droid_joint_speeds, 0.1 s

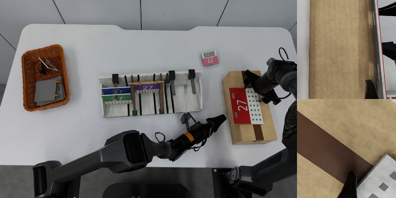R joints -18 102 -61 -9 44 40, 329 -425 109, 11 -13 -99, -79 -62 0, 65. L joints -76 152 -85 -21 -65 -79, 218 -276 99, 53 -85 0, 1 0 100, 45. Camera -5 3 877, 37 -1 -93, 0 -100 1

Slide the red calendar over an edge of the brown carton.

[0.01, -0.26, 0.39, -0.03, -0.13, 0.05, 0.34, 0.00, 0.00, 0.00, 0.00, 0.00, 0.00, 0.54]
